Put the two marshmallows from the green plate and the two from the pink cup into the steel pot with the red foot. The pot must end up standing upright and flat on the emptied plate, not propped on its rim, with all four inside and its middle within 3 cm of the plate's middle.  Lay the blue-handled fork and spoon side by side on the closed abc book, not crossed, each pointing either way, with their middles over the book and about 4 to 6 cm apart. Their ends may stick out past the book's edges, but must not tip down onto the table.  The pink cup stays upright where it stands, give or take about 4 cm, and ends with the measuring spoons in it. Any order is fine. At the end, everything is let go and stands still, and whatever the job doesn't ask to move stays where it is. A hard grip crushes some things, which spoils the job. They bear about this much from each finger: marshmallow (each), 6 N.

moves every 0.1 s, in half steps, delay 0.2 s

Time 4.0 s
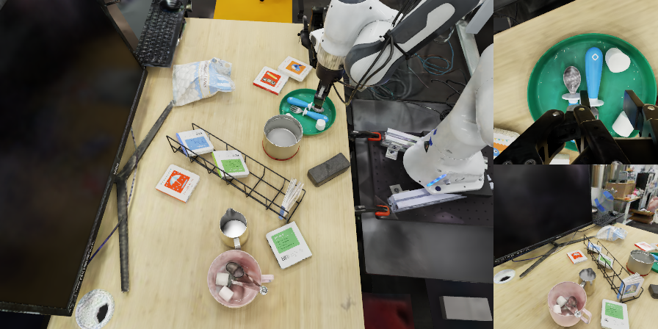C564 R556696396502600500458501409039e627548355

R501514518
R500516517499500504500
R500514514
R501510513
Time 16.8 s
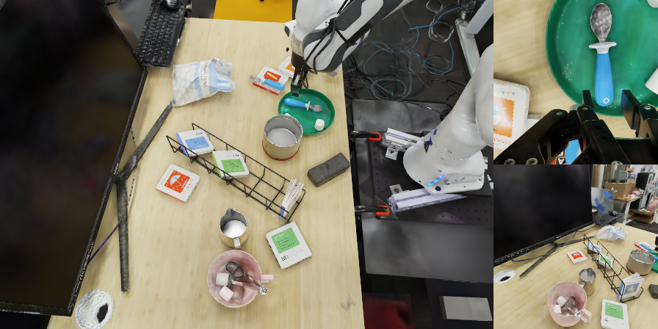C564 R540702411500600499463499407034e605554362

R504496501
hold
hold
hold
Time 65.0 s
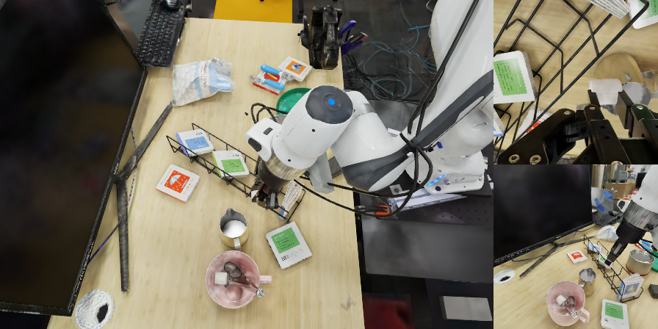C564 R506681315472596498506500400023e612551343

R538490575500534500500
R539492580500536500500
R540494585499538499500
R537494573500532497500
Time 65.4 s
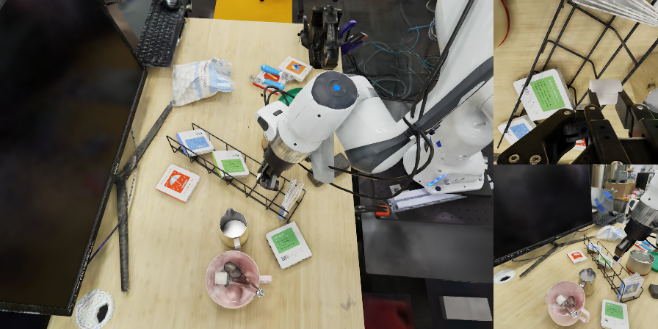C564 R509682327472596503487500401023e616550346

R537496579500534497500
R537498582500538500500
R536498572500534500500
R537502576500536500500
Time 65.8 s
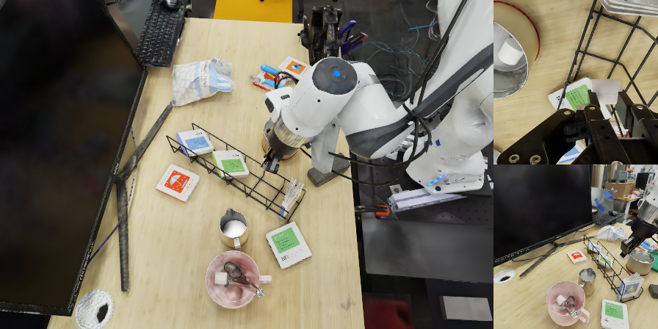C564 R513683338475597508469499405023e618549348

R539506580499538499500
R534504571500532500500
R533508575500534500500
R533512578500538500500
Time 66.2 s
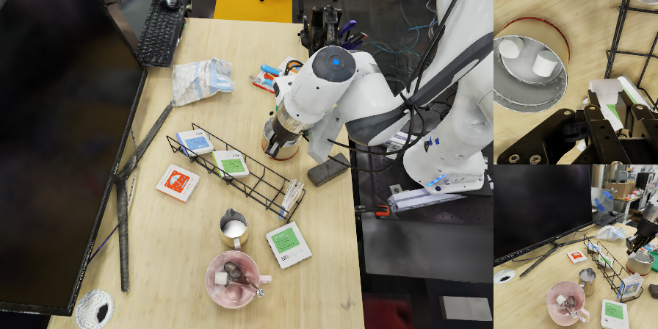C564 R517685350478597512451499413023e619549349

R529512568500534500500
R527522572499534499500
R526534573499538499500
R521534564499532499500
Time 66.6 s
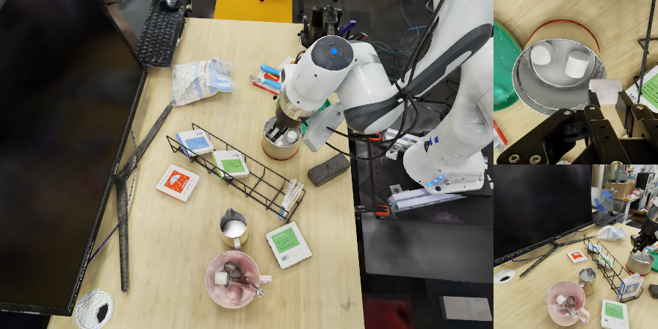C564 R520687361481597515436499423023e619549351

R513546552499530499500
R503552540500526500500
R496552533501524501500
R490548527501520501500
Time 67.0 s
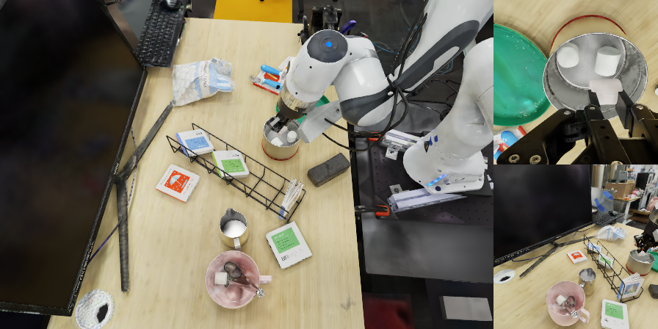C564 R524692370486598516423500436023e616550352

R485542521501512501500
R483534517
R483528514
R484524513
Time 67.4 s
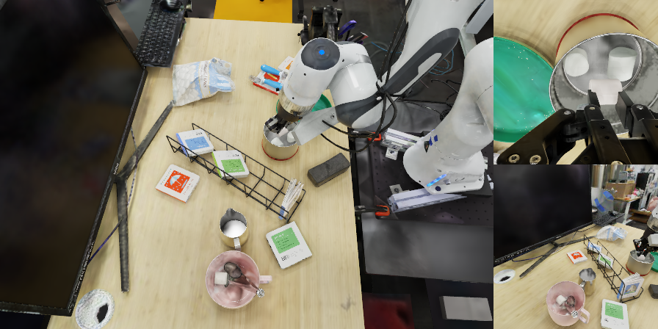C564 R525698373489598518417500444023e609551352

R486522511
R487516510
R487516510
R487516510
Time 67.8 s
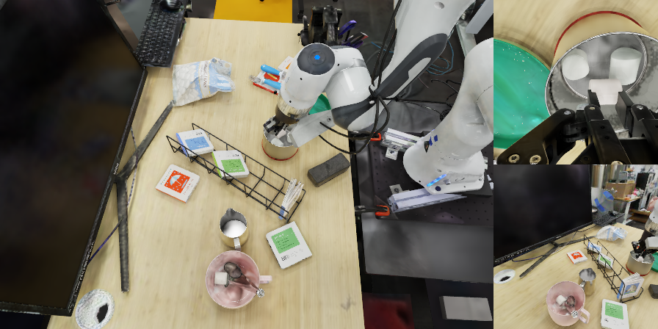C564 R524702374489598518417501445023e605553352

R487512510501498504514
R489510509501498504514
R489506509501498504511
R490502507
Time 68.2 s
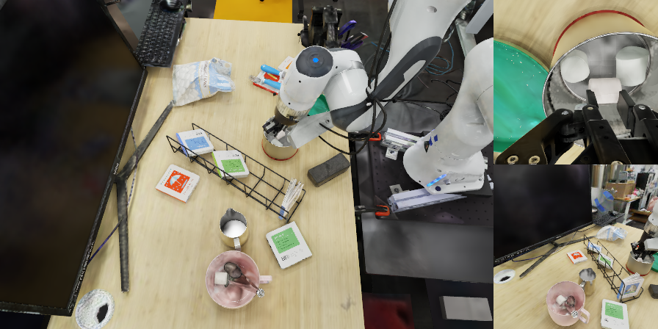C564 R524704374489598518417501445031e603554352

R490500507
R490500507
R493500504
R494502503
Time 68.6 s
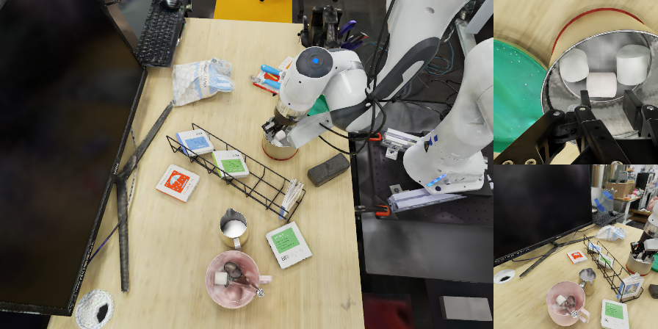C564 R523704375488598518417500445038e602554352

hold
hold
hold
hold
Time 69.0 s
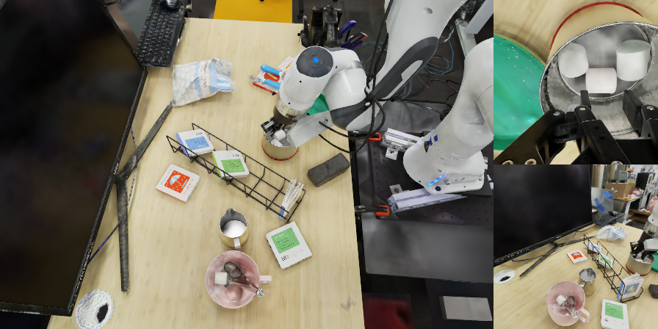C564 R522704375487597518417499444038e601554352

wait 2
R507462490
R513424484
R513392459500494500500
R512368433500486500500
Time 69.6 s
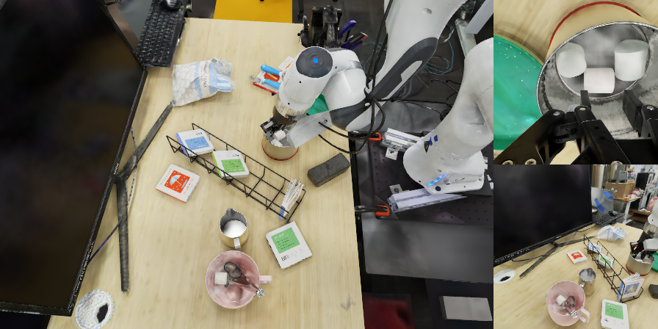C564 R522704375487597518417499444038e603554352

R511388409499480499500
R512418397499476499500
R512450397499474496500
R517474424497480494500
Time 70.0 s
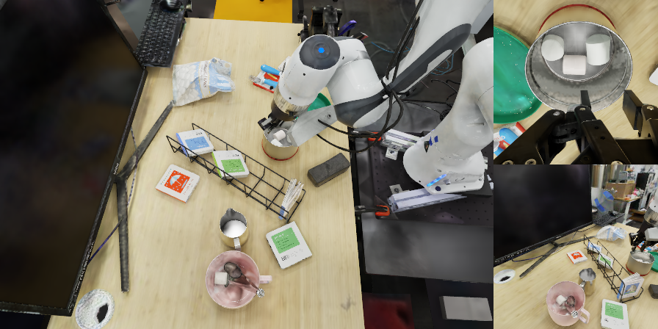C564 R518689367483597520420499440038e614550351

R512484425499480493500
R504486422500480494500
R497484412500476494500
R495484428500482494500
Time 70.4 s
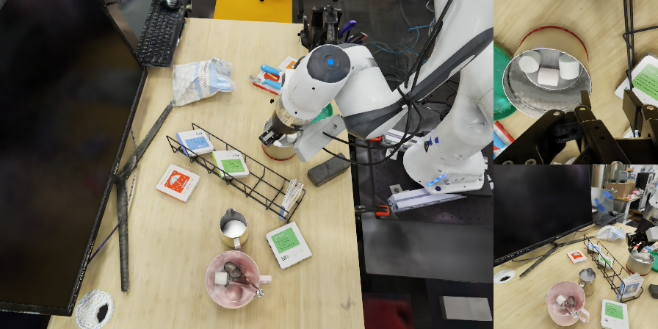C564 R517685354481596518427498432038e619549349

R493488428500482494500
R488492424500480494500
R486494412500478494500
R490498428501482493500
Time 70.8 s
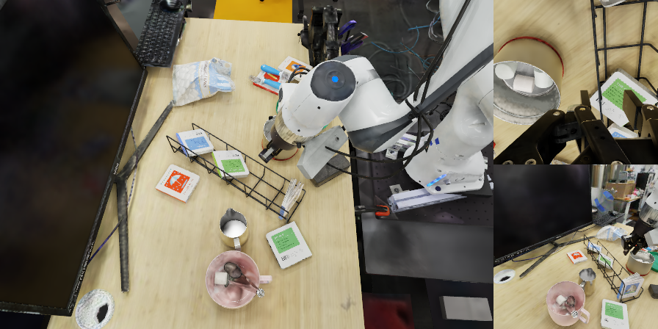C564 R515683342478596517434498425038e619549347

R487502425501480493500
R483504424501480493500
R478504414503478494500
R483504429501480493500
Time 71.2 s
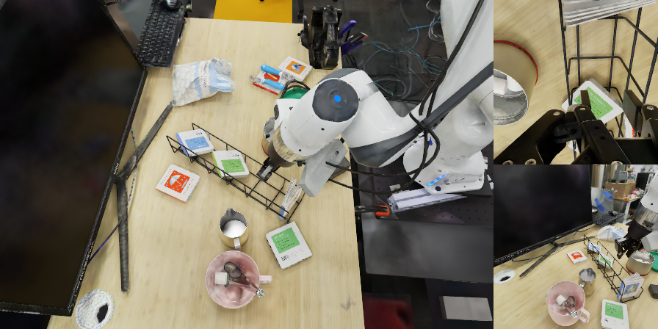C564 R512682331476596515441498419038e617549345

R483506427503480494500
R480506424503478494500
R477508415503476494500
R481506431504480493500
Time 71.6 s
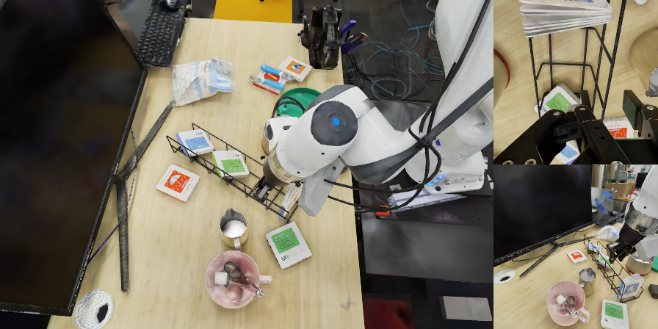C564 R509682319474596513448498414038e613551342

R480508429506478494500
R477508427506478494500
R474510415504474496500
R479508434504478496500
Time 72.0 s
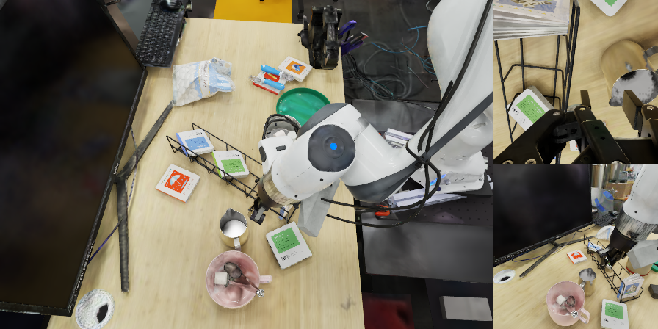C564 R505683307473596511456498410038e608552339

R477510432507478496500
R474512429507476496500
R470512417507474496500
R476512431506478497500
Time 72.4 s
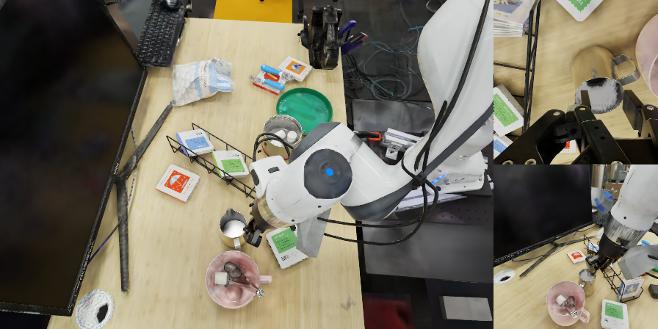C564 R502684296471595509465498406038e603555336

R474514429506478497500
R474516429506476497500
R473516428506476497500
R474516432506478497500
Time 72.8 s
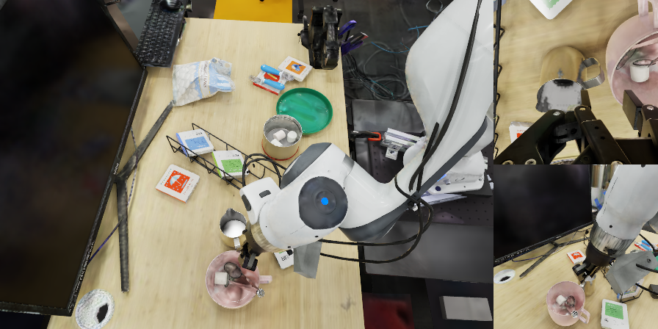C564 R498685285470595507473499404037e598558332

R476516442506480497500
R480516452506482497500
R483514463506484497500
R487512470506486497500
